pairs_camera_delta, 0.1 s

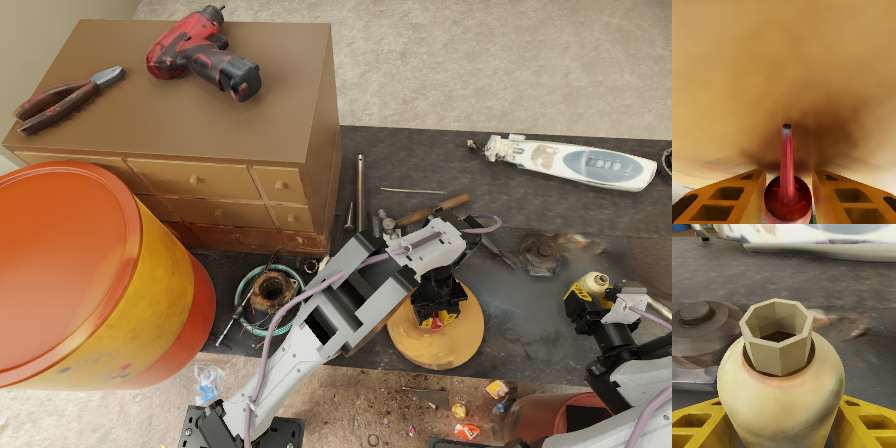R 515 133 760, 4 -73 69, 100 1 -6, 42. L 202 197 765, 13 81 57, 98 -18 4, 23. Camera 811, -7 -44 -89

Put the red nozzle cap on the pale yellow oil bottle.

R: position x=-2 y=-8 z=-15 rotation rx=+0.1 ry=+0.1 rz=-0.3 grip=-9 | L: position x=-3 y=-12 z=-23 rotation rx=+0.3 ry=+0.6 rz=+0.1 grip=-10
